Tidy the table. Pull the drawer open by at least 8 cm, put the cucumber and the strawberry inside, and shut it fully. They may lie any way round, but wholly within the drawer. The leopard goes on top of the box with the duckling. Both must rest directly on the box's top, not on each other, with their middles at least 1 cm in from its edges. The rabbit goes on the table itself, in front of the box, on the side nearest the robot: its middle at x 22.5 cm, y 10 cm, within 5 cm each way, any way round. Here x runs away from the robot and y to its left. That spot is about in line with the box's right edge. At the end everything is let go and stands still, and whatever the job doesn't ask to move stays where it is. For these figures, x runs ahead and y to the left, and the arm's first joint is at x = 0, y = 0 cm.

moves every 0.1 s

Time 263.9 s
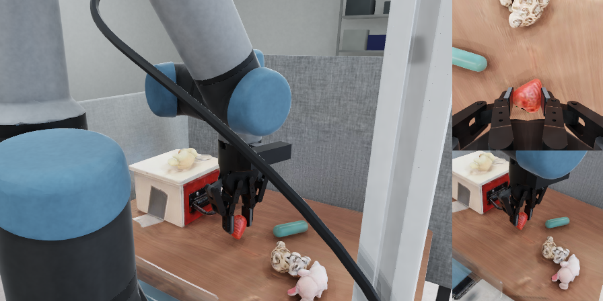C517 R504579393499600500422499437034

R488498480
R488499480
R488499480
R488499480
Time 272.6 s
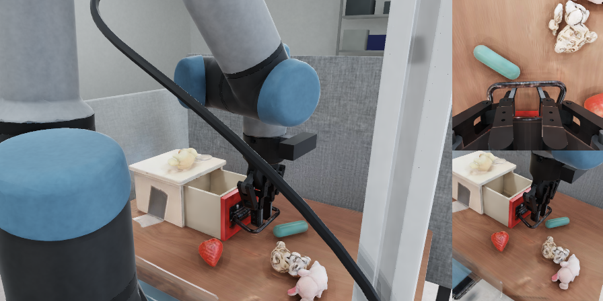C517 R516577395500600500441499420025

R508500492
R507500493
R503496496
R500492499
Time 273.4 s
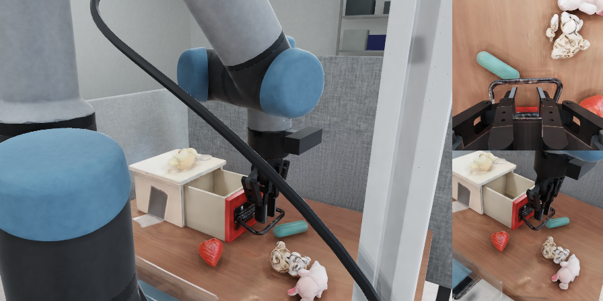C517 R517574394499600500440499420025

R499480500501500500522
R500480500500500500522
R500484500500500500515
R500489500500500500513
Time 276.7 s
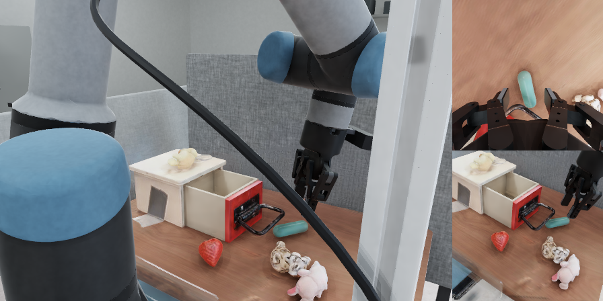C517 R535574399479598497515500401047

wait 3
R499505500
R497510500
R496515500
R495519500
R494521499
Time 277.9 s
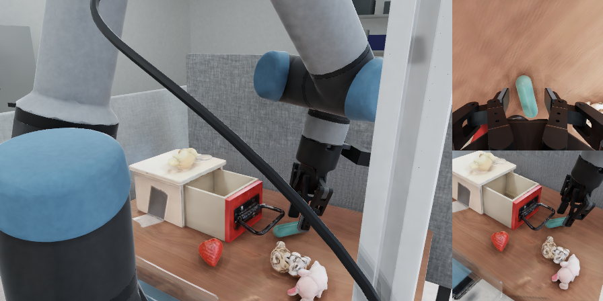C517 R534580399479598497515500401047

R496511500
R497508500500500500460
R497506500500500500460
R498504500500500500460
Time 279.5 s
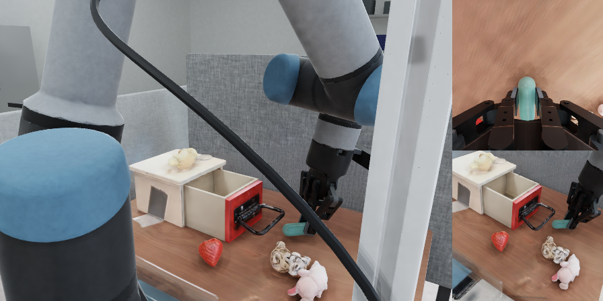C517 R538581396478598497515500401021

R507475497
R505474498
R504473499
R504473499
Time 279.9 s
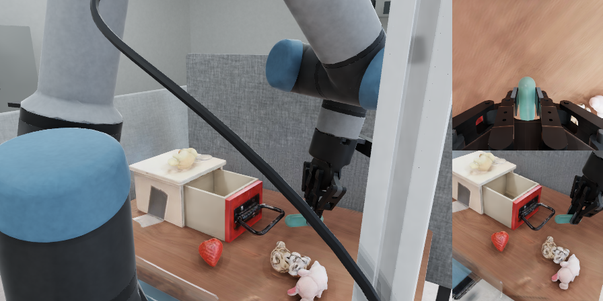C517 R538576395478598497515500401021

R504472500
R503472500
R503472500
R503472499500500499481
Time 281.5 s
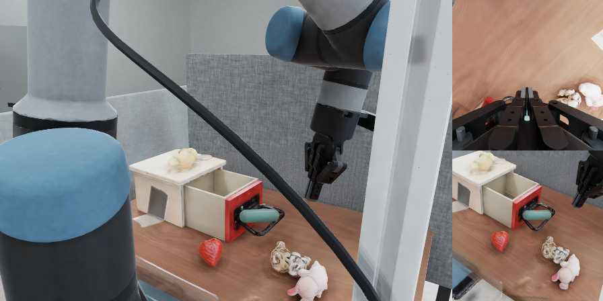C517 R538565395479598497515500401001

R484498498500499499520
R481498497500498498520
R479498497500498498521
R479498497500498497520
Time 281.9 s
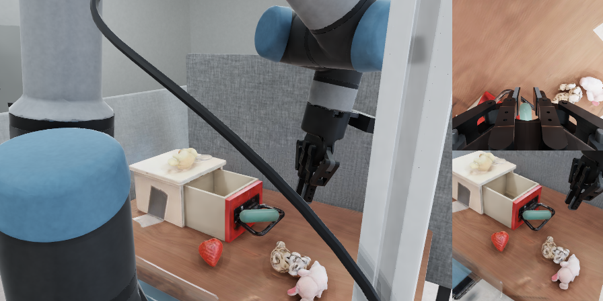C517 R534565395480598497516500401020

R483498498501499498513
R484498498501499498519
R485497498501499498511
R486497499500499498509
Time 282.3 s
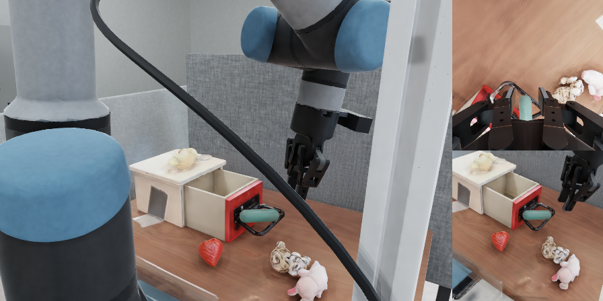C517 R530565394481598497517500402035

R486497499500499498509
R487498499
R488498499
R489498499501499499500
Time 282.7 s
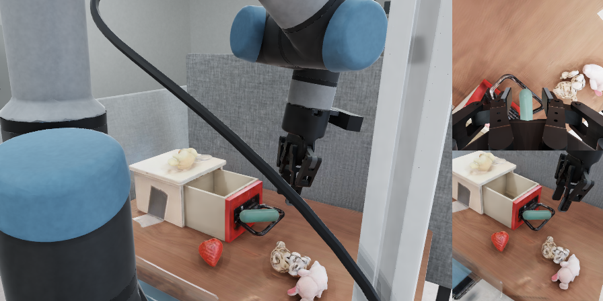C517 R526565394482598496518500402040

R490498499
R491498499
R492498499501499499500
R492498499
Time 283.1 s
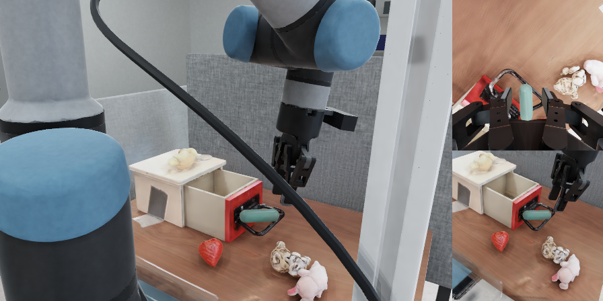C517 R524565393483598497519500402040

R493498500
R493498500500499499500
R494499500
R495499500
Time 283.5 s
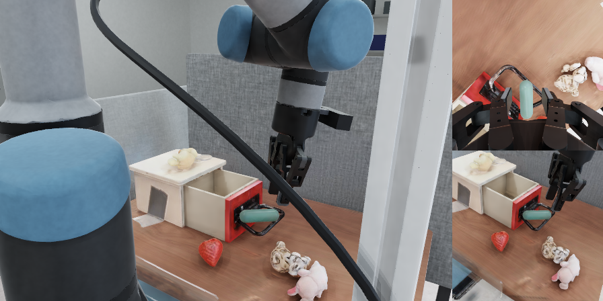C517 R522564393483599497519500402040

R496499500
R496499500
R496498500500500499500
R496498500
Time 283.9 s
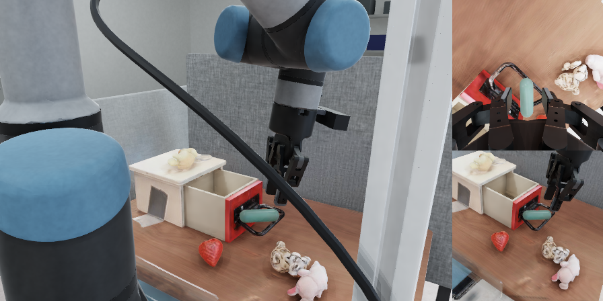C517 R521564393484599496520500402040

R496498500
R496498500501499499500
R496499499
R496499499
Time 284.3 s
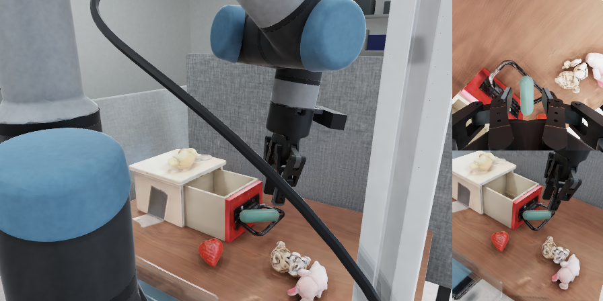C517 R520564393484599496520500402040

R496499500
R496499500
R497498500
R498498501
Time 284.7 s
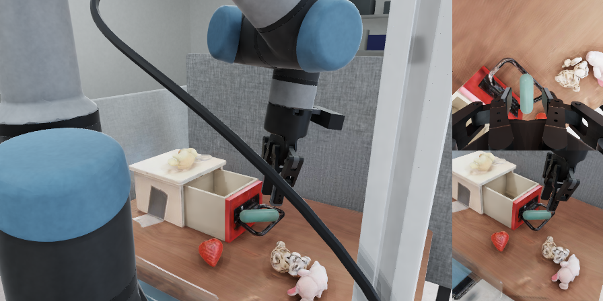C517 R519564393485599497520500402040

R499498501
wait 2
R498504499
R497509498
R497514498
R497518498500500499500
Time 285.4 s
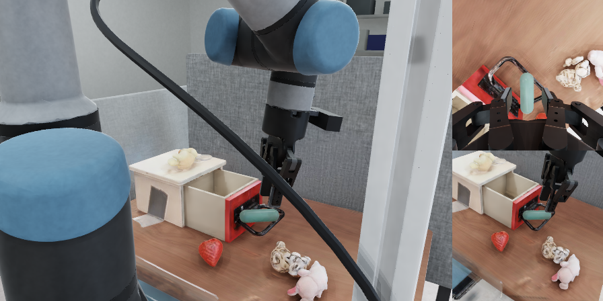C517 R519565393485599497520500402040

R497520498
R497521498
R498519498
R498516498
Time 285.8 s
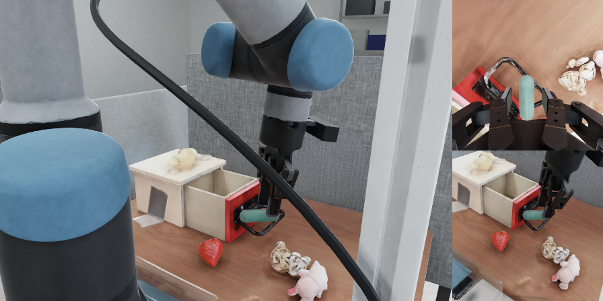C517 R518570392486599497520500402040

R499513499
R499511499
R499508499499500500460
R500507499499500500460
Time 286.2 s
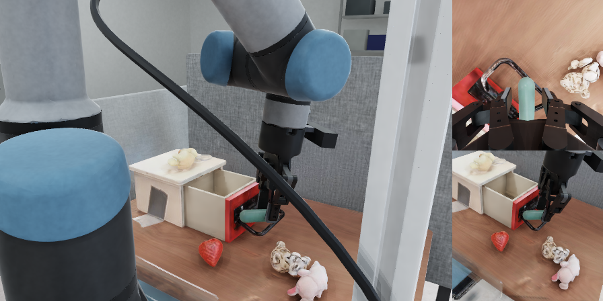C517 R518572392486599497520500402040

R500505499499500500460
R500503499
R500503499500500500471
R500502499500500500479
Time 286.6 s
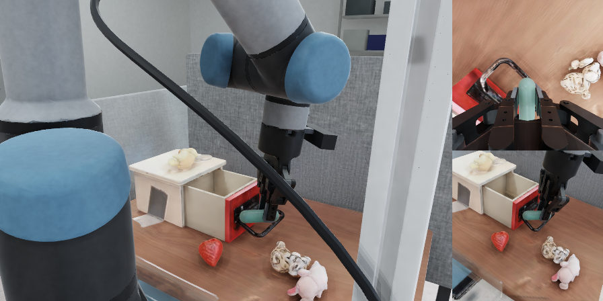C517 R517573392486599497520500402021

R500496499500500500479
R500490499500500500479
R500485499
R501480500
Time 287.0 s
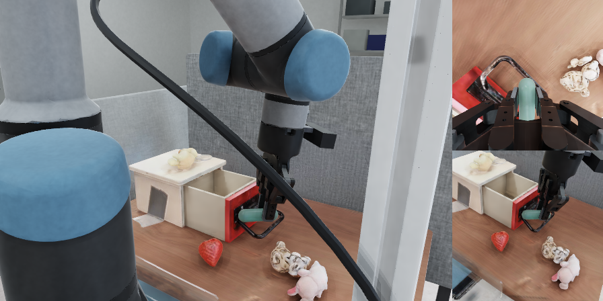C517 R517572392486599497520500402021

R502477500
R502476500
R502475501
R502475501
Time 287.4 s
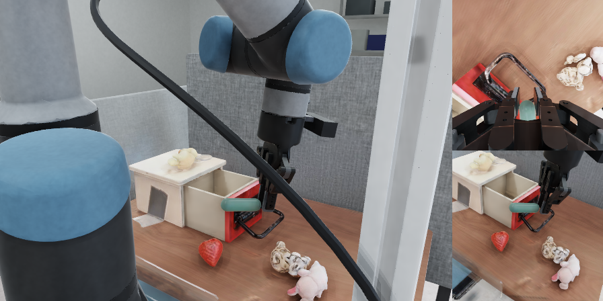C517 R517567392485599497520500402017

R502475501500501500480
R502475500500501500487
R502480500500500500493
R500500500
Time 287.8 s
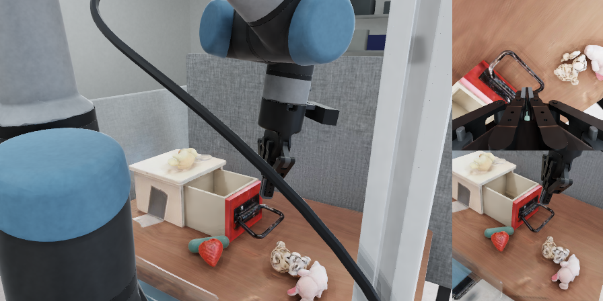C517 R517562392485599497520500402001

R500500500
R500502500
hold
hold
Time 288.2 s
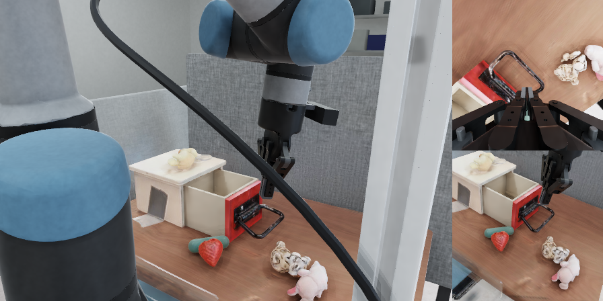C517 R517563392485599497520500402001

hold
R496500496500507499514
R492500492499514499512
R488501488499520498524
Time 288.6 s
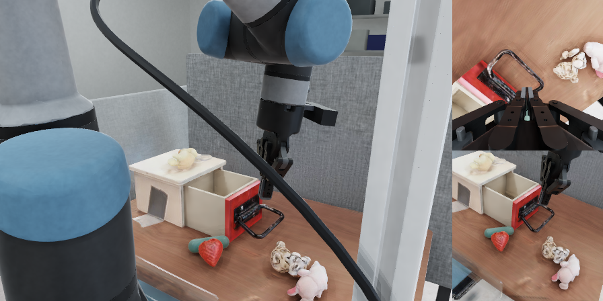C517 R516563391485599497516499401006

R486501485499525497524
R489501488499520497515
R488501488499522497525
R487502487499523497516
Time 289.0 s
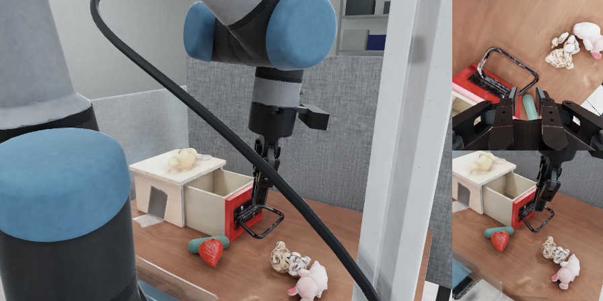C517 R513563388487599498500498400025

R490501490500518498514
R489502489499520498527
R487502488499522497517
R485503488499525497523
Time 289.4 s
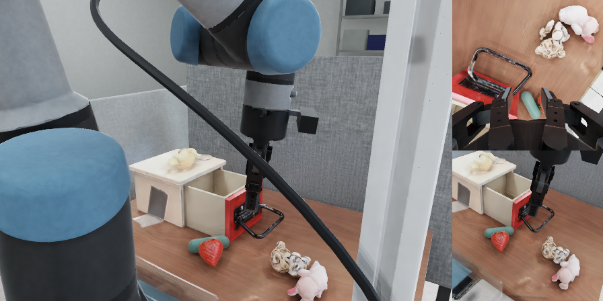C517 R510564385489599499481497402044

R483504487499527496523
R482505486499529496513
R482505487499528496509
R487504490499523497500
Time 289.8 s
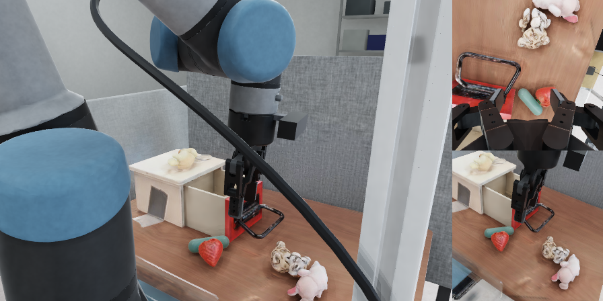C517 R505565382492600500459497409061

R487504491499521497500
R488504491499520498500
R489504492500518498500
R489504493500518498500
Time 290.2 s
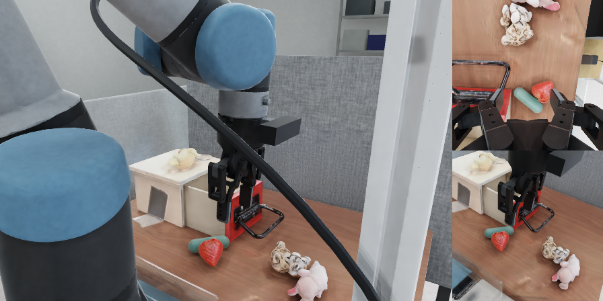C517 R502566380494600501445497417061

R489504493500517498500
R489504494499517498500
R490504495499515498500
R491504495499514498500
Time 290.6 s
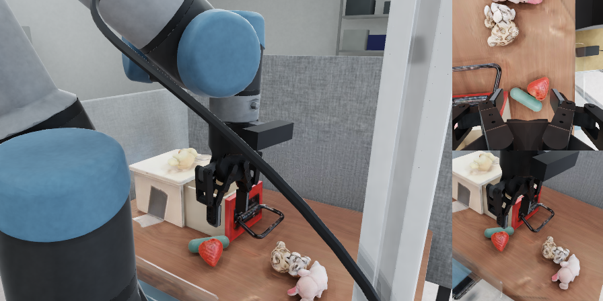C517 R500567378495600501435498424061

R492503496500512498500
R493503496500511498500
R493503497500510498500
R494502497500509499500
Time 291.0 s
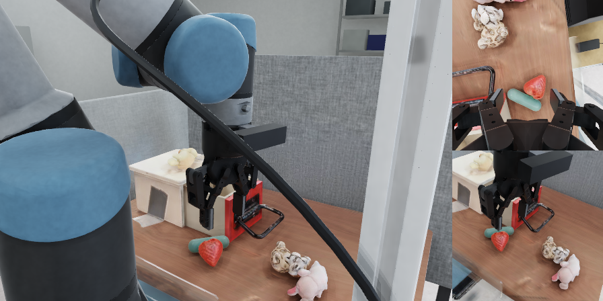C517 R498568377497600501427498432061

R494502498500509499500
R495502498500507499500
R496502498500507499500
R496501498499506499500
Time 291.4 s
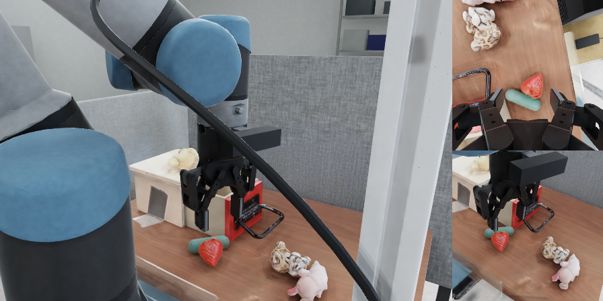C517 R496569377498600501423499437061

R496501498499506499500
R497501499500505499500
R497501499500505499500
R497501499500505499500
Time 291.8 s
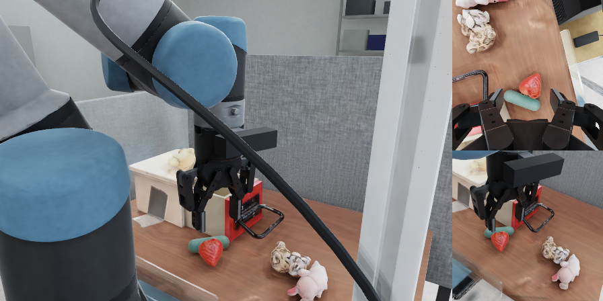C517 R495569376498600501420499440061

R497501499500505499500
R497501499500505499500
R497501499500505499500
R496501498500505499500
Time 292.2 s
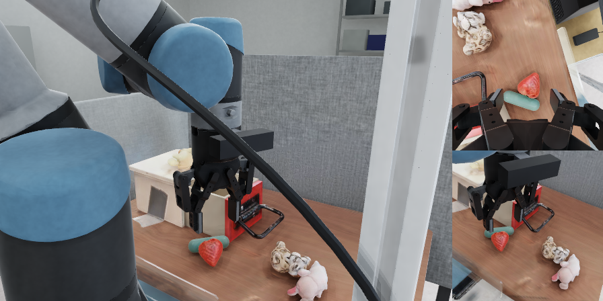C517 R495569376499600501418499443061

R496501498500505499500
R497501498500504500500
R498501499500503500500
hold
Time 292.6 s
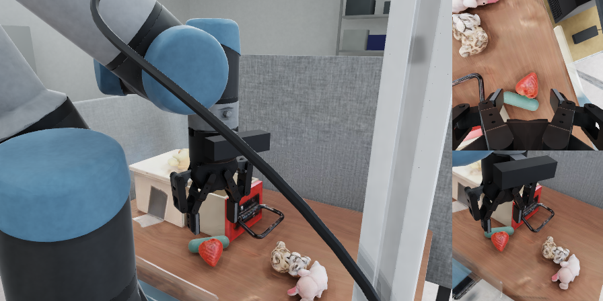C517 R494570376499600501416500446061

hold
hold
hold
R500505499
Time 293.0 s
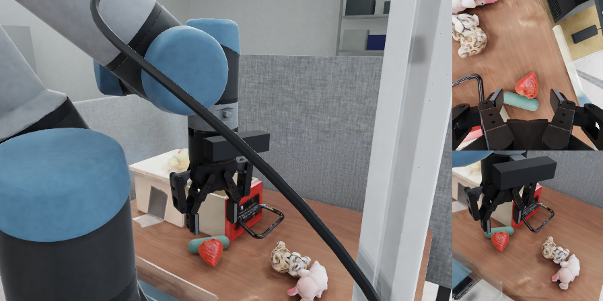C517 R494570376499600501415500447061

R501510498500501500500
R501514498
R501518498
R501519499
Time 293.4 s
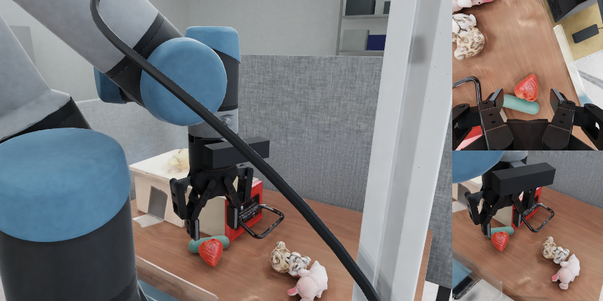C517 R494573375499600501415500448061

R500521499
R500521499
R500521499
R500519500
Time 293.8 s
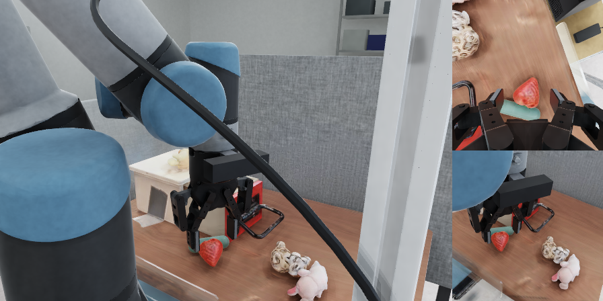C517 R494578375499600501415500448061

R500516500
R500513500
R500510500
R500507500500500500460
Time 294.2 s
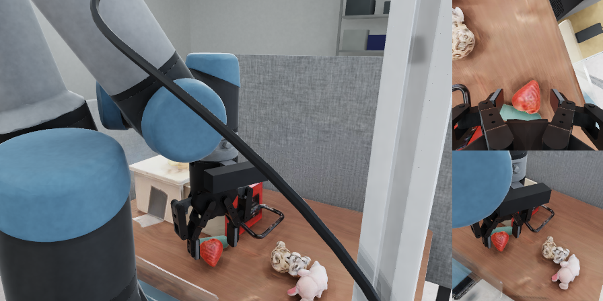C517 R494581375499600501415500448061

R500505500500500500460
R500503500500500500460
R500502500
R500501500500500500460
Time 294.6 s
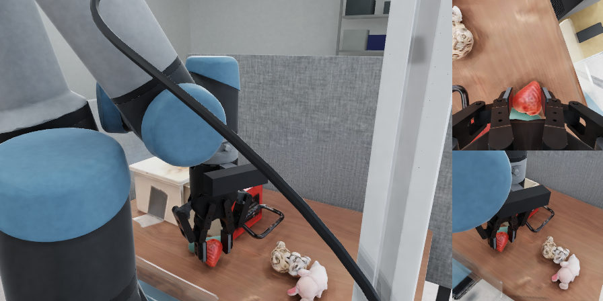C517 R494582375500600501415500448035

R500501500500500500464
R500495500500500500467
R500490500500500500467
R500484500500500500467
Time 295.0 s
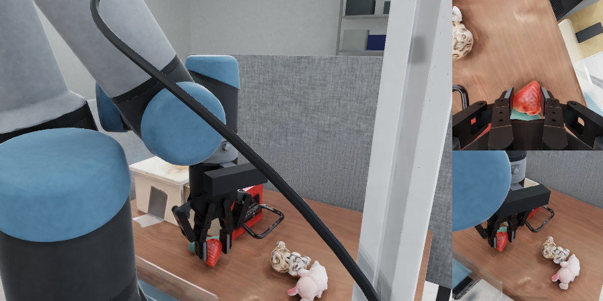C517 R494581375499600501415500448034

R500480500
R501478500
R501477500
R501477500
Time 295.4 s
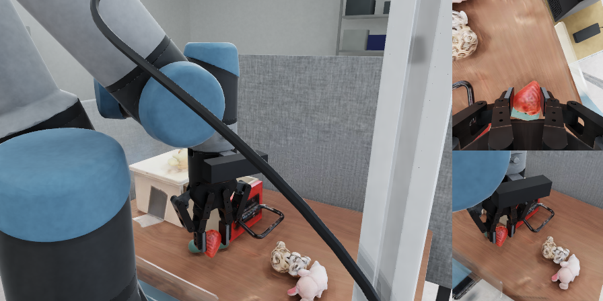C517 R493577375499600501415500448034

R502477501
R502476501
R502476501
R502476501
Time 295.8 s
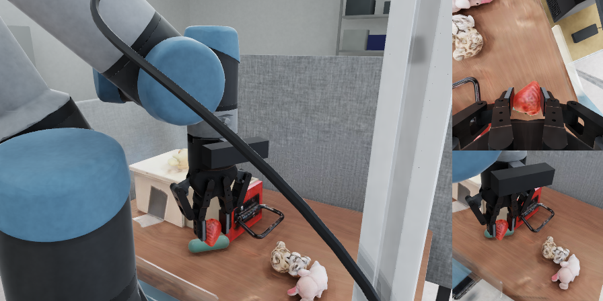C517 R494571375499600501414500448034

R501476501
R501476500
R501476500
R501476500
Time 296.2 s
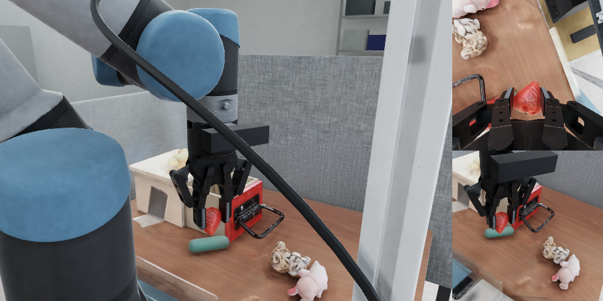C517 R494567375499600501414500448034

R501476501
R502481501
R502486501
R501491501
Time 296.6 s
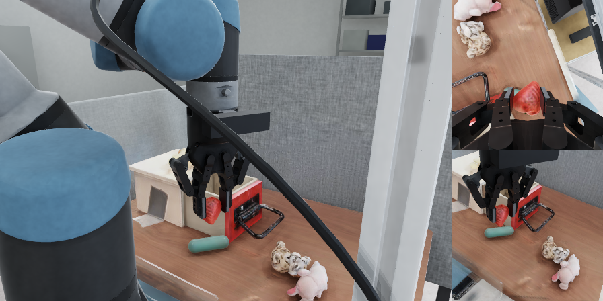C517 R494562375499600501414500448034

R501494501
R501496500
R501497500
hold
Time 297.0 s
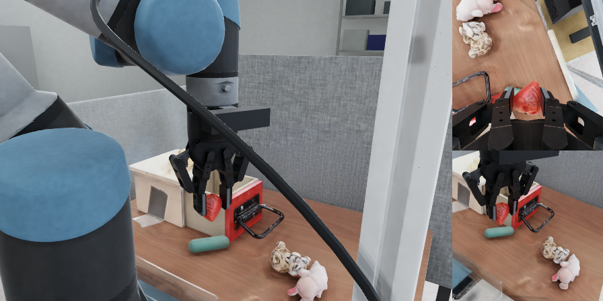C517 R494561375499600501414500448034

hold
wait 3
R503498507500497499490
R510492525501491498490
R517485551503483495490
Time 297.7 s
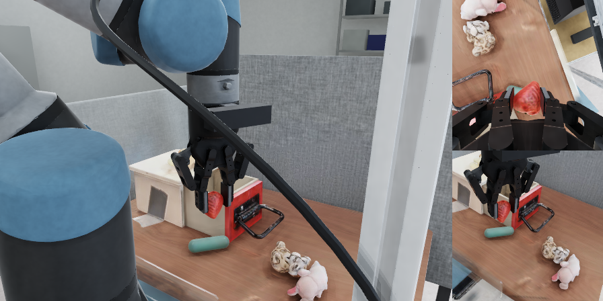C517 R495560377500600501416501446034

R520481580506474493490
R517481603507469492490
R510485611508468492490
R502491598507473493490
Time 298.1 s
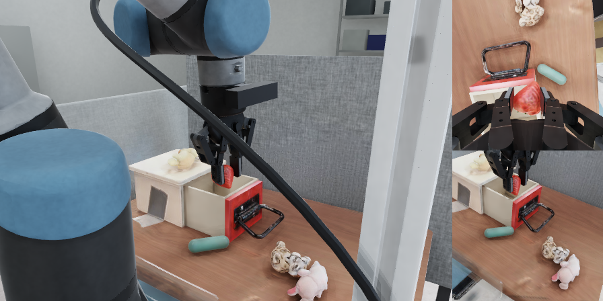C517 R500555398506600507431509428034

R498496571505481495490
R496499544503489497490
R497501524502494499490
R498501512501497500490
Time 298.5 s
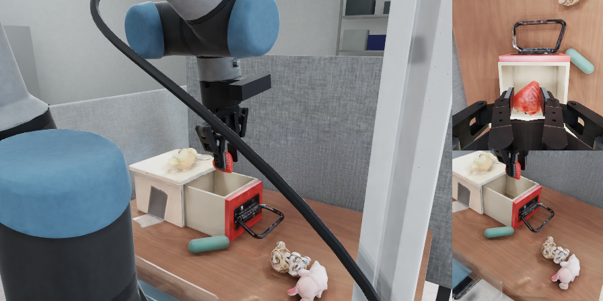C517 R500554411508599511440513421034

R498501506
R499501503
R499501501
R499500500
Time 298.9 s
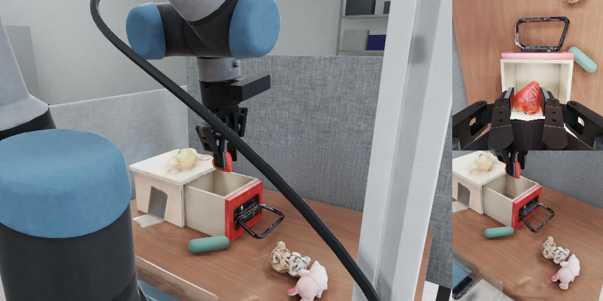C517 R499554412508599511441514420034

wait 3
R500505499
R500511499
R500516499
R500520499
R500522499
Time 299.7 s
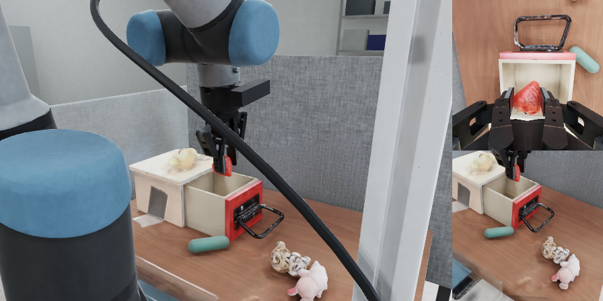C517 R499557412508599512441514420033

R500523499
R500524499
R500524499
R500524499
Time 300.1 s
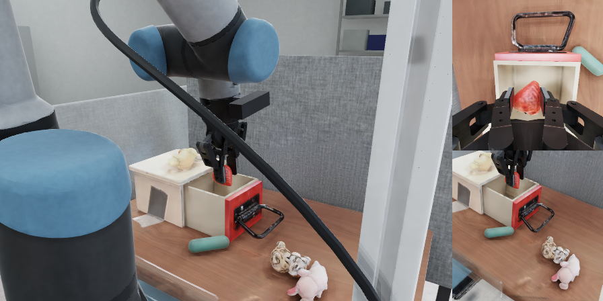C517 R499562412508599512441514420033

R500524499
R500524498
R500523498
R499520498
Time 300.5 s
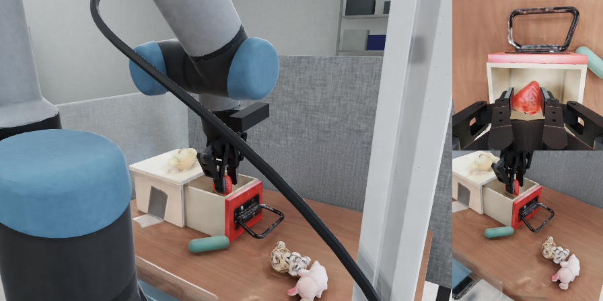C517 R499568412508599512441514420033

R499517498
R500514499
R500512499
R500509499500500500514
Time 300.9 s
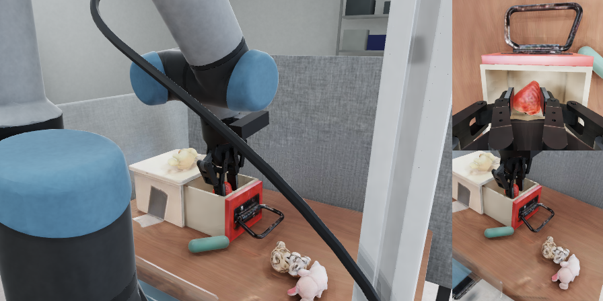C517 R499571412508599512441514420033

R500507499500500500510
R499505498500500500510
R499504498499500500510
R499498498499501500510
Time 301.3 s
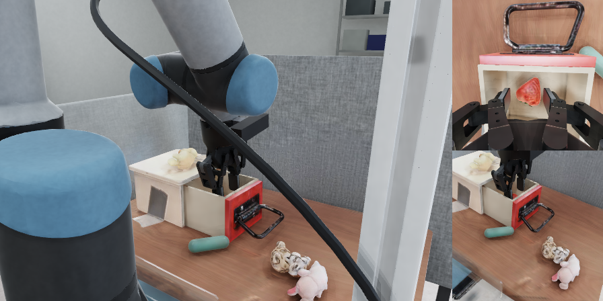C517 R499572412508599512441514420044

R500492498
R500487499
R500483499
R501481500
